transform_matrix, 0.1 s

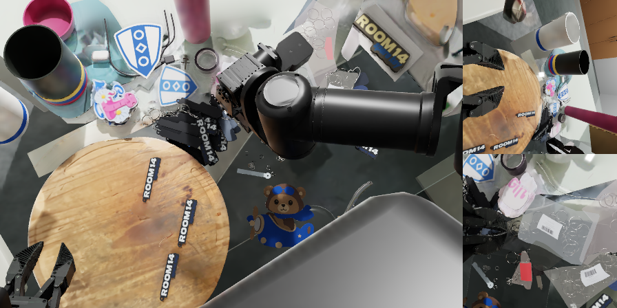R 360 -134 16, 0 1 -100, -98 -17 0, 1. L 303 266 124, 63 -40 -67, -54 -84 0, 32. Camera 158 5 972, 16 -9 -98, -49 -87 0
right matrix: 0.174 -0.985 -0.004 0.360 -0.985 -0.174 0.011 -0.134 -0.011 0.002 -1.000 0.016; gripper: 0.001
left matrix: 0.561 -0.541 0.626 0.303 -0.361 -0.841 -0.403 0.266 0.745 0.000 -0.667 0.124; gripper: 0.032

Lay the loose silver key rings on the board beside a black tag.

right matrix: 0.400 -0.917 0.011 0.359 -0.917 -0.399 0.020 -0.135 -0.014 -0.018 -1.000 0.036; gripper: 0.000
left matrix: 0.561 -0.542 0.626 0.303 -0.361 -0.840 -0.405 0.266 0.745 0.001 -0.667 0.124; gripper: 0.034
